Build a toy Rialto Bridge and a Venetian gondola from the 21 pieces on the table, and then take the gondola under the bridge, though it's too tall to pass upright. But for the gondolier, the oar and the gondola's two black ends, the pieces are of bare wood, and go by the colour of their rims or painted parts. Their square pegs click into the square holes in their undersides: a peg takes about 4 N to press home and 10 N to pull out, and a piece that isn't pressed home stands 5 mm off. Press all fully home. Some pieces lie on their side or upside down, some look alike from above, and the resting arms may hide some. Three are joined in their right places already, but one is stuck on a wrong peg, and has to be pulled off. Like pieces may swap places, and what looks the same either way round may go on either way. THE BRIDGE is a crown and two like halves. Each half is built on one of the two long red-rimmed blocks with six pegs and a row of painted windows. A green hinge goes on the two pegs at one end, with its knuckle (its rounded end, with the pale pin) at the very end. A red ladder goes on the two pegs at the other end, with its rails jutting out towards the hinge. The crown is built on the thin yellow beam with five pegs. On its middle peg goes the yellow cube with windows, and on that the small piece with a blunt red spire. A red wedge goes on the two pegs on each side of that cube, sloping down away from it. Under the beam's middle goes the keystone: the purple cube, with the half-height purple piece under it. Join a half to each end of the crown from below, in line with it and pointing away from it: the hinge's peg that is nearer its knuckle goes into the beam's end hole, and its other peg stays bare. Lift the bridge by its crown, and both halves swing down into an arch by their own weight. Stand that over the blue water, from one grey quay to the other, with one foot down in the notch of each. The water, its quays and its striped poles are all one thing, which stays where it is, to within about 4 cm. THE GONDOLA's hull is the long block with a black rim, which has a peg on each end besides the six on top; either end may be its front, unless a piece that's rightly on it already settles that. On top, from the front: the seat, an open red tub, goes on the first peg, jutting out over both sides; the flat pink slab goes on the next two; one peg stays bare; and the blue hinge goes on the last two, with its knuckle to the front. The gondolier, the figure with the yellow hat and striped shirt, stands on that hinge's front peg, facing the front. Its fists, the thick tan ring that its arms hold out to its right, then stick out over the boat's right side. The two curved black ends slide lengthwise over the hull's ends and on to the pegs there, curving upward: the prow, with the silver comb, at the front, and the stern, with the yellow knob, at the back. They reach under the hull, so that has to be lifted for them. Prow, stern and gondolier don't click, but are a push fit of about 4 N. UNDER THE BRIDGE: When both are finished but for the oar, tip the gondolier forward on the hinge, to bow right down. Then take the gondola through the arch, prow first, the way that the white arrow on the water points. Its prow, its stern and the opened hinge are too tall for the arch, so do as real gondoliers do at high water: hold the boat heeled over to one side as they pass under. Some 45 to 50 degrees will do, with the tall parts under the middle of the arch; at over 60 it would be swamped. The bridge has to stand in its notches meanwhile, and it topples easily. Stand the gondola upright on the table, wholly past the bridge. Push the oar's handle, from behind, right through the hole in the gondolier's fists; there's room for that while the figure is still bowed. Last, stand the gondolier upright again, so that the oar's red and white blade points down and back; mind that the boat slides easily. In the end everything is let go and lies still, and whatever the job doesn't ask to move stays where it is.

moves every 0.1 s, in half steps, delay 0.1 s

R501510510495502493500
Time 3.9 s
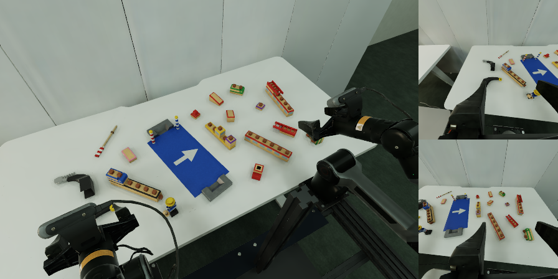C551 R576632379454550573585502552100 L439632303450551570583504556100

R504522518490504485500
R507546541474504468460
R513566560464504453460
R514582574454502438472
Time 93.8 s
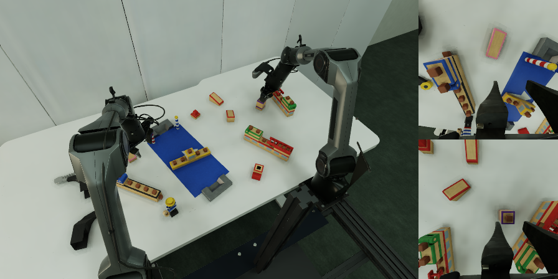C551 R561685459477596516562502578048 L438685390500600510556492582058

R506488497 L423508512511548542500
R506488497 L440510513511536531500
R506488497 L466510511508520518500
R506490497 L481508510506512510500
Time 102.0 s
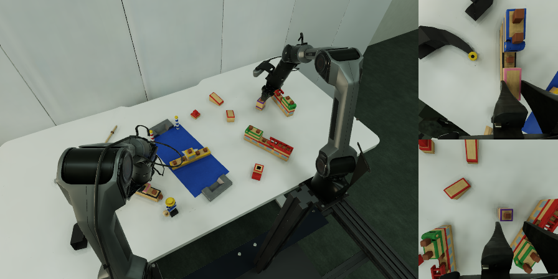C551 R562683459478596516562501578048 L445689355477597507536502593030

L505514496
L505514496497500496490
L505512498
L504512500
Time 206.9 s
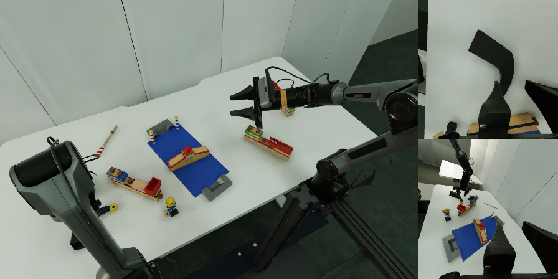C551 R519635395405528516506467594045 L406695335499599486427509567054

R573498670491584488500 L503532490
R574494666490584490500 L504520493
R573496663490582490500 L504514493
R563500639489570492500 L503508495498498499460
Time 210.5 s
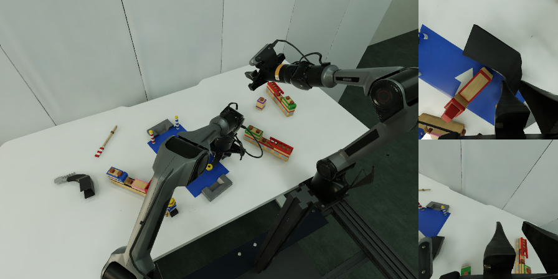C551 R538637442449544574569470565045 L511696389485598513595518473027

L511488501
L509488500
L509490500
L509490500
L509490500
L509490500
L509490500
L509490500
L509488500
L507490499
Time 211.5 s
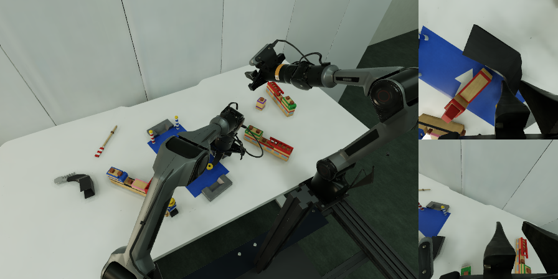C551 R538637442449544574569470565045 L511695390486598513595518473027

L506490501
L506490501
L506490501
L506490501
L506490501
L506490501
L506490501
L506492501
L504492500
L502494501
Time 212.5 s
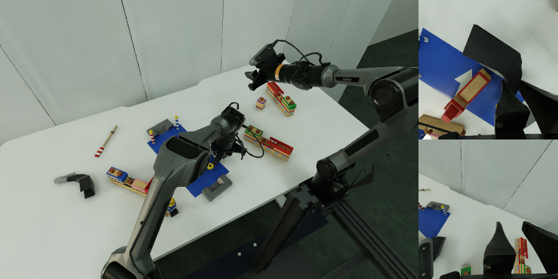C551 R538637442449544574569470565045 L512695390486598514594517472027

L502494501
L502494501
L502498501497502496490
L503502499492504493490
L501508498487504491490
L500518496482502490490
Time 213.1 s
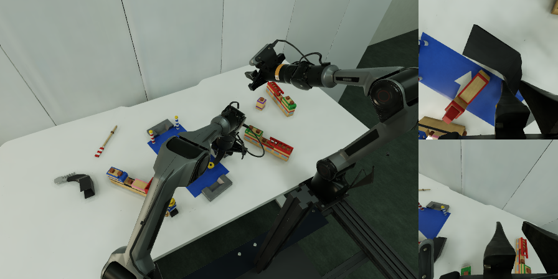C551 R538637442449544574569470565045 L513694390488598513594516469027

L495526493484500491490
L495526493487500495490
L497520494491498495490
L497516496495498497490
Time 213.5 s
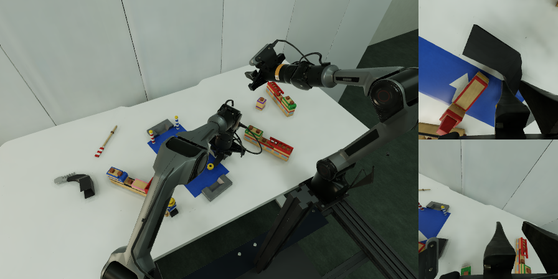C551 R538637442449544574569470565045 L513697390491599507594511467027

L497510496496498498519
L499508497496498498519
L497506496496498498516
L497506496
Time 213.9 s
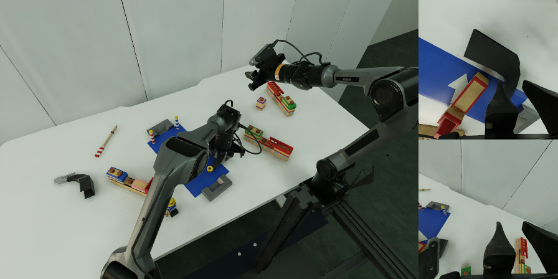C551 R538637442449544574569470565045 L513698390492599506594510467044

L497508496
L497508496
L497508496
L497496496
L497486496
L484462505499490497514
L470440513503486495514
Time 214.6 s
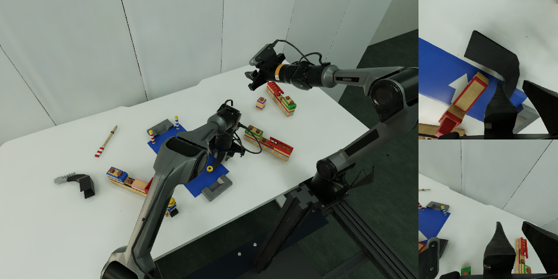C551 R538637442449544574569470565045 L513697390492599506594510466048

L438418530508474493507
L411410542511464492500
L376420544512454495500
L357432540509450496500
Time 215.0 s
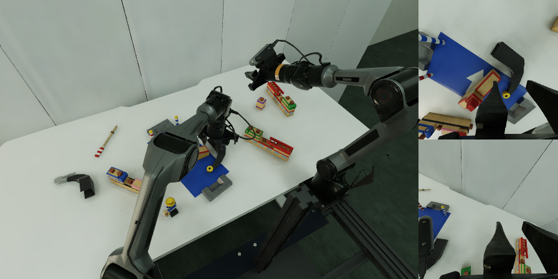C551 R538637442449544574569470565045 L501682397494599512598508481058

L342446530509446496500
L334454523508446498500
L330464512505444498500
L328470506504444500500
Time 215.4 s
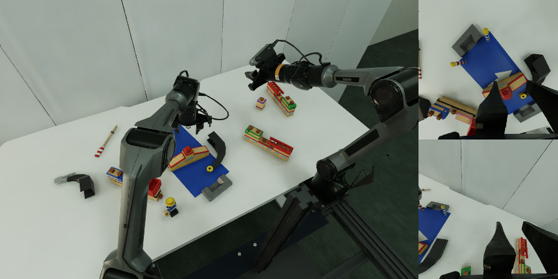C551 R538637442449544574569470565045 L475673402491598515599507511058

L328478493504444500500
L327484483502444501500
L329494470500442500500
L330500464500442500500
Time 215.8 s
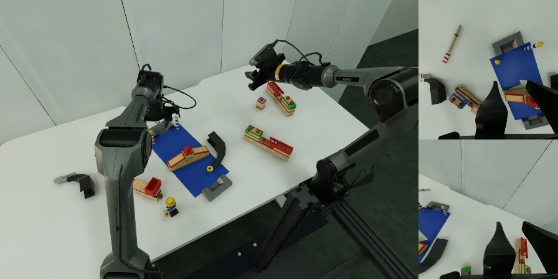C551 R538637442449544574569470565045 L451669402486598515593507537058

L335510448497442501500
L337518440496442500500
L342526430496442500500
L346532423494444499500
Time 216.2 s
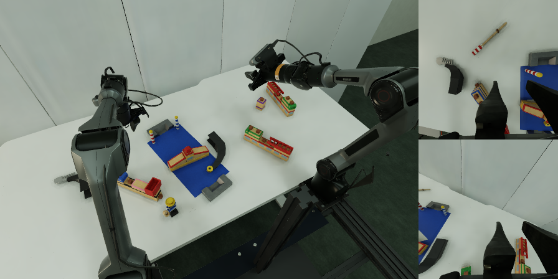C551 R538637442449544574569470565045 L424670395482598508577509564058

L356544412492444498500
L365552406490444497500
L386562408487450495500
L405568411487456495500
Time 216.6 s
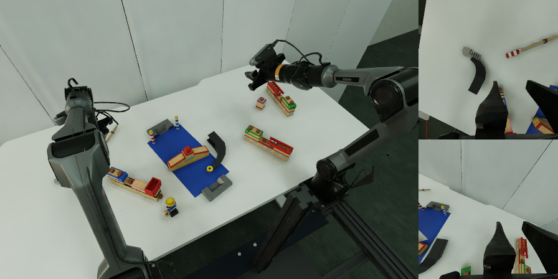C551 R538637442449544574569470565045 L400675381481598499554511583058

L435558431489468496500
L456548446490476497500
L480532471495486497500
L491520484496492498500
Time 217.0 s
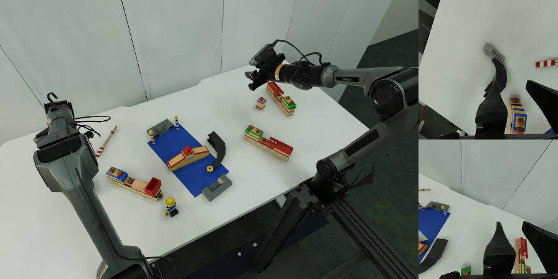C551 R538637442449544574569470565045 L389682371484598490540516590058

L499514490
L499514493
L499514493
L499512493
L499512493
L499512493
L499512493
L499512493
L499512493
L498508495
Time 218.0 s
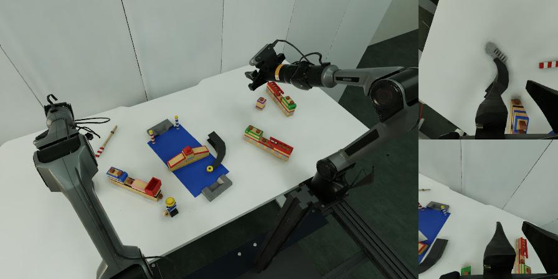C551 R538637442449544574569470565045 L389684370484598489538516591058

L497504496
hold
hold
L497508496
L497514496
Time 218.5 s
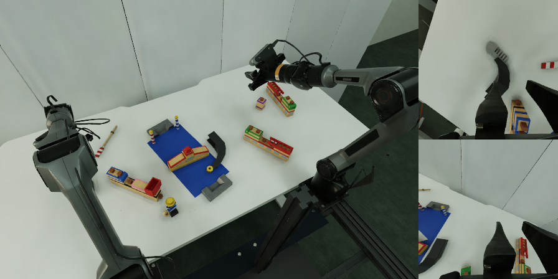C551 R538637442449544574569470565045 L389684370485598488538517591058

L495530497
L493542496
L491554495
L491560495498502499500
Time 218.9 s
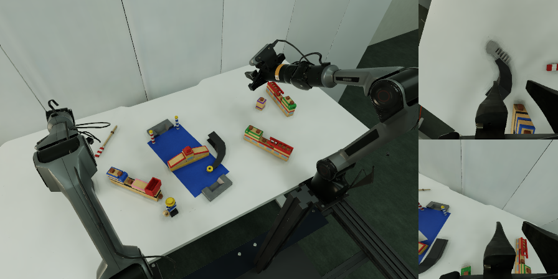C551 R538637442449544574569470565045 L388691369485598488538517591058

L491554495
L493544496
L495528497
L496516500
